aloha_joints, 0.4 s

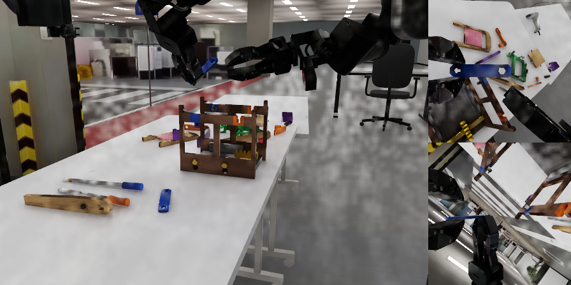R joints 6 -47 53 -129 114 33 37, 403 -98 258, 94 25 -23, 2 65 76, 29. L joints -105 21 -139 -78 56 -19 -31, 492 -38 235, -4 -67 -74, -87 39 -31, 22. Camera 174 842 318, 27 -92 -27, -96 -28 0
[-1.830, 0.362, -2.421, -1.353, 0.983, -0.332, -0.547, 0.22, 0.105, -0.828, 0.928, -2.259, 1.989, 0.582, 0.640, 0.30]

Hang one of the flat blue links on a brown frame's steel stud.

[-1.811, 0.374, -2.399, -1.373, 1.006, -0.284, -0.520, 0.00, 0.062, -0.766, 0.935, -2.234, 2.062, 0.529, 0.734, 0.29]
